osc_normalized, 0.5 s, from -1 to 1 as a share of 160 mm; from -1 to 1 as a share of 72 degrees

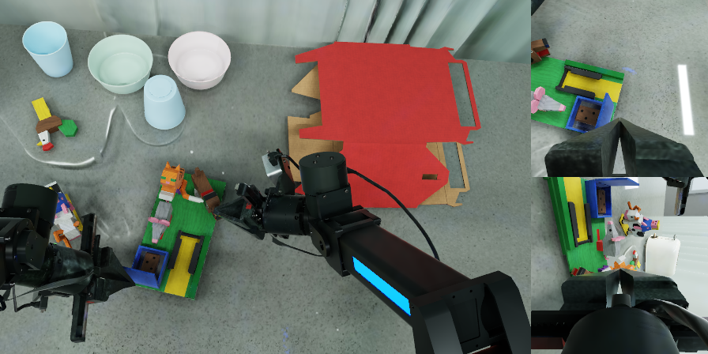R 427 7 129, 22 85 -48, 13 46 88, 0. L 321 142 111, 0 -59 -81, -100 -2 1, 0. Camera 168 6 853, 40 -9 -91, -2 -100 8

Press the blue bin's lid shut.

[0.000, 0.000, 0.000, 0.000, 0.000, 0.000, 1.00, -0.003, -0.008, -0.010, 0.000, 0.000, 0.000, 1.00]
